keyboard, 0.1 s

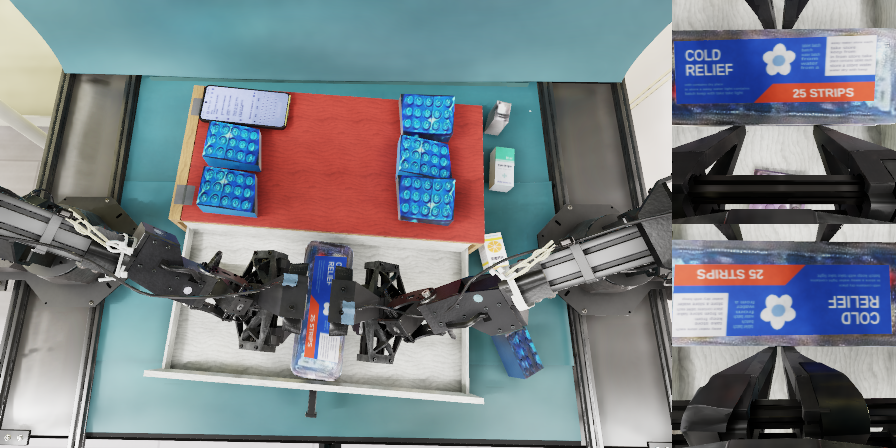R 32 745 57, -50 87 5, 10 0 99, 0. L -67 739 68, 52 85 -5, -10 0 -99, 63. Camera 806, 1 96 28, 100 -1 0

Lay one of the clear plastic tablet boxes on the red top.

R> a1 r1 L> d1
